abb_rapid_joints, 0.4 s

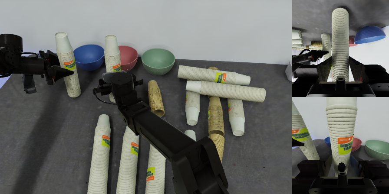R joints 37 163 140 14 12 4, 624 123 114, 89 42 -18, 41 -91 -7, 48. L joints 13 146 137 -39 56 -130, 619 284 146, 52 -73 -44, 84 54 9, 46. Camera 72 -47 607, 68 7 -73, 10 -100 0
T_ROB_R: MoveAbsJ [37.2,163.0,140.3,13.5,11.9,4.5], vmax, fine, tool0;
T_ROB_R: g_MoveTo 48.1;
T_ROB_L: MoveAbsJ [12.5,145.8,137.0,-39.5,55.7,-129.6], vmax, fine, tool0;
T_ROB_L: g_MoveTo 46.3;

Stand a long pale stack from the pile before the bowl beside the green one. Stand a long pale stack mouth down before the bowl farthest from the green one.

T_ROB_R: MoveAbsJ [37.5,166.6,142.8,16.5,10.8,0.8], vmax, fine, tool0;
T_ROB_R: g_MoveTo 36.7;
T_ROB_L: MoveAbsJ [13.3,148.2,136.0,-34.6,59.9,-135.0], vmax, fine, tool0;
T_ROB_L: g_MoveTo 35.5;
